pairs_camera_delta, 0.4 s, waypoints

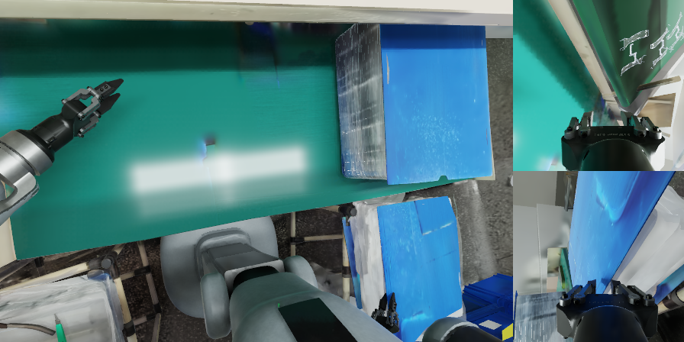R 447 418 948, 47 -66 59, -52 33 79, 25. L -278 -162 562, 45 -68 57, 51 -33 -80, 49. Camera 824, 27 0 -96

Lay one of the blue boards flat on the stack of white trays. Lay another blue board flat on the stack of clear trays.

R: position x=-23 y=+19 z=-10 rotation rx=-1.0 ry=-1.4 rz=-0.3 grip=+1 | L: position x=+0 y=+0 z=+0 grip=+1
